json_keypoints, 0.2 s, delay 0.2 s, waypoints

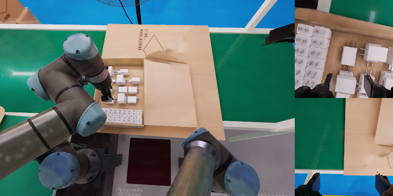R 378 -362 427, 51 -1 -86, 0 100 -1, 87. L 319 189 145, 0 0 -100, 98 19 0, 53. Camera 70 -8 750, 36 4 -93, 5 -100 -2
{"right": {"points": [316.7, -361.3, 530.0, 377.8, -415.7, 427.2, 377.3, -308.7, 425.9]}, "left": {"points": [318.7, 188.5, 265.3, 354.8, 195.7, 145.4, 283.3, 181.6, 145.2]}}

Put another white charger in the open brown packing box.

{"left": {"points": [317.3, 218.4, 285.3, 345.8, 228.5, 165.4, 289.3, 208.8, 165.2]}}
